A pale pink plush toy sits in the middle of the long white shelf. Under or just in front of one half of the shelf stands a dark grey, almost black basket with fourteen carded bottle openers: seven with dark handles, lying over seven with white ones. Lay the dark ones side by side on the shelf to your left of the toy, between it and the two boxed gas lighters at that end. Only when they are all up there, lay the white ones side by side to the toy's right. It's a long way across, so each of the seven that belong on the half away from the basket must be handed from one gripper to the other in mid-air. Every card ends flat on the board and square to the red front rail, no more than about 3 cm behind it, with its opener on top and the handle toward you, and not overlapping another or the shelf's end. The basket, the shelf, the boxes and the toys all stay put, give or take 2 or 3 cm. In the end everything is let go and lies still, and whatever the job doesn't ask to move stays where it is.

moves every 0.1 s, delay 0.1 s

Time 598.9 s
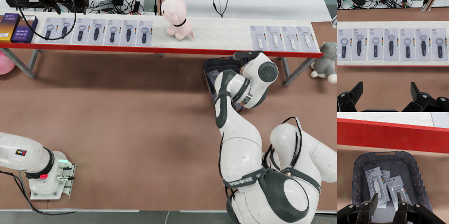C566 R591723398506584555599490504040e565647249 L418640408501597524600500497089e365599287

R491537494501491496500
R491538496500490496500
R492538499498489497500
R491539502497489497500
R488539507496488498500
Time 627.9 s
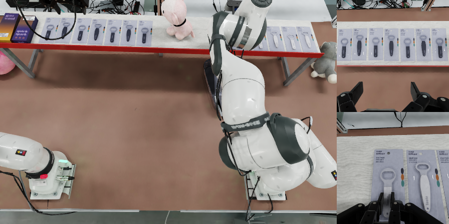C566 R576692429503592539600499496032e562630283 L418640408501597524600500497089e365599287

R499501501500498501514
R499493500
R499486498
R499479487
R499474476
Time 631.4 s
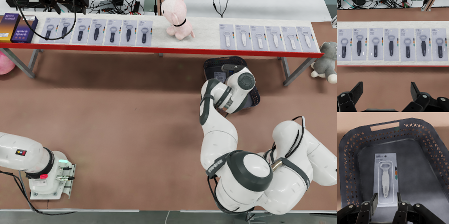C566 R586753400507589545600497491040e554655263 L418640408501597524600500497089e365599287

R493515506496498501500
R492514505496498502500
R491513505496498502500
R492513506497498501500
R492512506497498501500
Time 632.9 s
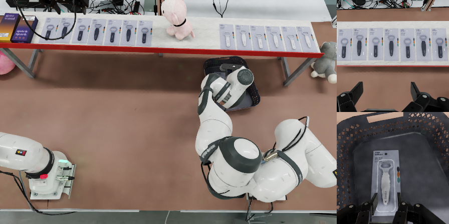C566 R584760403503591541600499493040e551657272 L418640408501597524600500497089e365599287

R498500501
hold
hold
R499499498
R499499498
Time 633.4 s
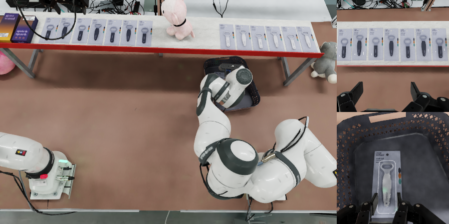C566 R584760404504591541600498494040e550659272 L418640408501597524600500497089e365599287

R499499498
R499499498
R499499498
R499499498
R499499498
R500499498
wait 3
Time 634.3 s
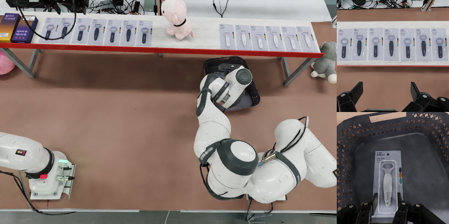C566 R584759403504591541600499493040e550659271 L418640408501597524600500497089e365599287

R501499498
R501500498
R501500498
hold
hold
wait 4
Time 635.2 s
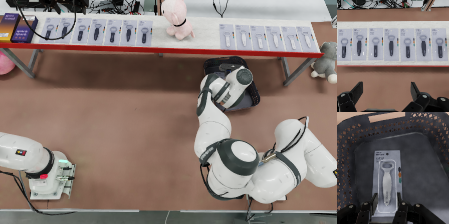C566 R584760403503591541600499493040e550659271 L418640408501597524600500497089e365599287

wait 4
R500506503
R500512506
R500516507
R500520509
R500517510
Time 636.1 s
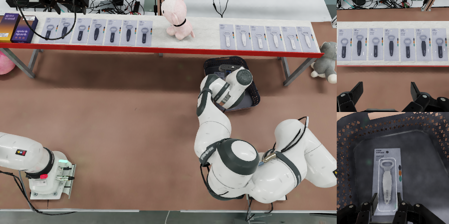C566 R584762402503592539600500492040e550659272 L418640408501597524600500497089e365599287

R500513512
R500509513
R500507513
R500507512502499498500
R501507512502499498500
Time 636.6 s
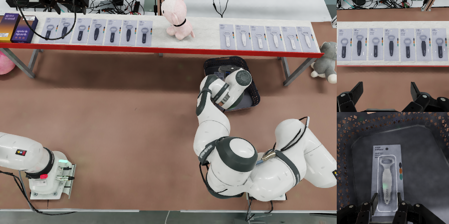C566 R583764402503592539600501492040e549660274 L418640408501597524600500497089e365599287

R502506511
R503505509
R503503506
R501502503
hold
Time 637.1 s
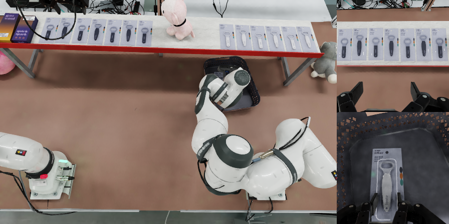C566 R584765406504591541600499493040e549662275 L418640408501597524600500497089e365599287

R499501497
R499501496499500500460
R499501495499500500460
R499502495499500500461
R501503494499500500477
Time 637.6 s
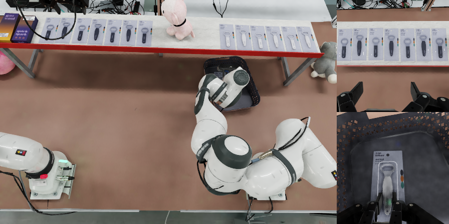C566 R583765406504591542600499493018e548663275 L418640408501597524600500497089e365599287

R502503493498500500483
R502503493498500500483
R503496490499500500483
R504488488500499500490
R506474480501498500490
R507460476502498499490
R499441470503497500490
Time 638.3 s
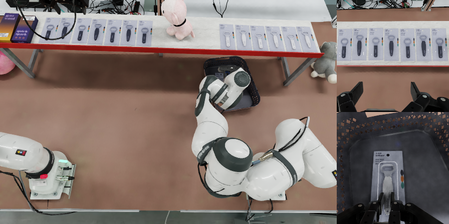C566 R585762403505590542600497494018e551661269 L418640408501597524600500497089e365599287

R492428465502497500490
R482424459
R477425456500500504490
R475430455500500505490
R477433456500501504490
